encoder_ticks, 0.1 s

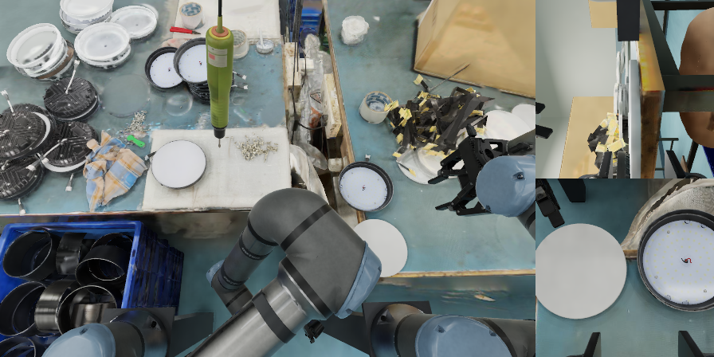R joints -95 -69 -134 -69 108 -95, 297 -379 155, 0 31 -95, 100 0 0, 60. L joints -142 -171 -128 118 80 90, 164 -198 -7, 47 -88 0, 0 0 -100, 42. Camera 86 14 718, 41 -2 -91, -2 -100 1
971,1263,525,1267,3275,966,60,434,107,595,3396,2958,3068,42

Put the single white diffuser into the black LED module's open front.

971,1263,525,1267,3275,966,60,432,112,602,3384,2960,3068,42
